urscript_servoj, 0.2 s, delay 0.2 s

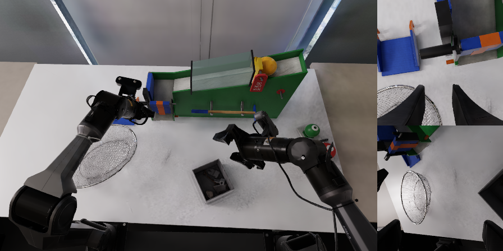R joints 23 70 -60 40 56 35, 246 -78 281, 29 65 -70, -35 -61 -71, 82. L joints -17 91 -75 8 52 -11, 390 223 217, 47 1 -88, -16 -98 -9, 29. Camera 3 0 875, 46 5 -89, 6 -100 -2
servoj([0.3952, 1.2176, -1.0549, 0.6917, 0.9757, 0.6033]) # right
rq_move(45) # right
servoj([-0.2991, 1.5807, -1.3072, 0.1356, 0.9004, -0.1872]) # left
rq_move(182) # left

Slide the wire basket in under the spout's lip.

rq_move(43) # right
servoj([-0.2728, 1.4611, -1.1053, 0.1183, 0.9374, 0.0438]) # left
